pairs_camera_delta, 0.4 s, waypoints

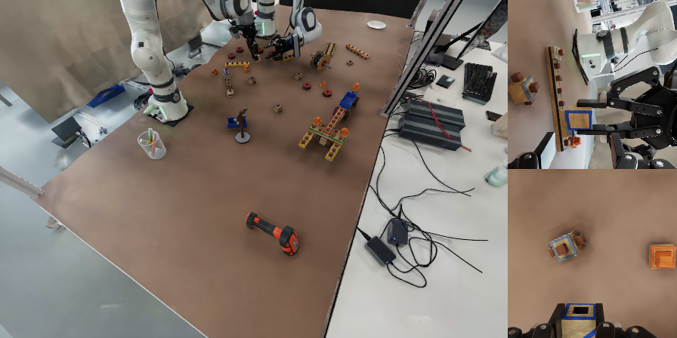R 7 -647 1217, 23 64 74, -34 -65 67, 32. L 73 -680 1224, -90 42 -9, -22 -63 -74, 55. Camera 765, -2 -56 -83

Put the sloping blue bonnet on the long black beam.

R: position x=-5 y=-6 z=+2 rotation rx=+0.1 ry=-0.6 rz=-0.9 grip=-32 | L: position x=-7 y=+5 z=+4 rotation rx=+0.3 ry=+0.9 rz=+0.1 grip=-1
